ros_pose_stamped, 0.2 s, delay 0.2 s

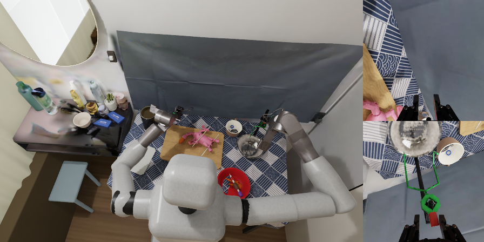R 467 -386 322, 57 -8 -82, 37 92 16, 34. L 602 62 182, 70 -30 -65, 61 -22 76, 25. Camera -181 10 1243, 56 4 -83, 7 -100 0
right_pose: {position: {x: 0.4667, y: -0.3863, z: 0.3219}, orientation: {x: 0.205, y: 0.932, z: 0.020, w: 0.299}}
right_gripper: {position: 0.0337}
left_pose: {position: {x: 0.6019, y: 0.0615, z: 0.1823}, orientation: {x: 0.746, y: 0.517, z: 0.225, w: 0.354}}
left_gripper: {position: 0.0248}

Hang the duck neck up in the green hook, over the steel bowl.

right_pose: {position: {x: 0.4499, y: -0.3410, z: 0.3214}, orientation: {x: 0.318, y: 0.907, z: 0.055, w: 0.271}}
right_gripper: {position: 0.0350}
left_pose: {position: {x: 0.6019, y: 0.0617, z: 0.1822}, orientation: {x: 0.746, y: 0.517, z: 0.225, w: 0.354}}
left_gripper: {position: 0.0256}
